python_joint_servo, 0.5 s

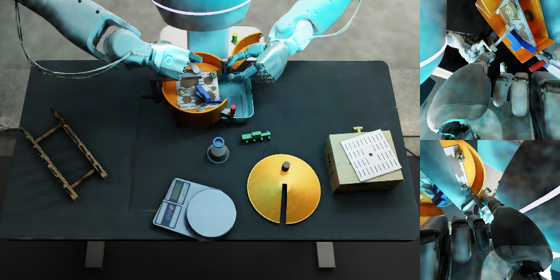R joints 98 -59 -18 119 -84 18 18, 257 -36 209, -49 31 -81, -62 -78 7, 12, tips -42 -86 196, -41 -107 196, -24 -78 97, -3 -79 92, 16 -86 82. L joints 32 -73 11 122 -71 -40 20, 281 79 176, 7 -94 -33, 100 7 1, 26, tips -44 80 194, -43 114 194, -24 80 99, -4 81 93, 15 86 83. Camera 988 7 1223, -43 1 -91, 2 100 0
right.servo_j([1.704, -1.032, -0.323, 2.071, -1.463, 0.318, 0.308])
right.gripper.move(0.012)
right.move_thumb(-0.042, -0.086, 0.196)
right.move_index(-0.041, -0.107, 0.196)
right.move_middle(-0.024, -0.078, 0.097)
right.move_ring(-0.003, -0.079, 0.092)
right.move_little(0.016, -0.086, 0.082)
left.servo_j([0.557, -1.280, 0.190, 2.126, -1.238, -0.691, 0.342])
left.gripper.move(0.026)
left.move_thumb(-0.044, 0.080, 0.194)
left.move_index(-0.043, 0.114, 0.194)
left.move_middle(-0.024, 0.080, 0.099)
left.move_ring(-0.004, 0.081, 0.093)
left.move_little(0.015, 0.086, 0.083)

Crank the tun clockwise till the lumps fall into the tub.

right.servo_j([1.688, -0.898, -0.303, 2.047, -1.399, 0.288, 0.192])
right.gripper.move(0.006)
left.gripper.move(0.028)
left.move_index(-0.043, 0.114, 0.193)
